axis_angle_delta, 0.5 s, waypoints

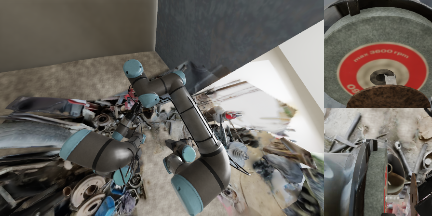R 491 -11 514, 1 -10 -99, -13 99 -11, 0. L 486 33 423, 73 -68 -2, -1 3 -100, 76. Camera 232 10 1135, 22 -18 -96, -25 -96 12

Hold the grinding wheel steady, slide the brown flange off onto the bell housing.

right position: 0.0 0.0 0.0; gripper: 0.0
left position: -1.5 2.6 -1.3; rotation: 1.00 -0.03 -0.09 10.2; gripper: 6.6
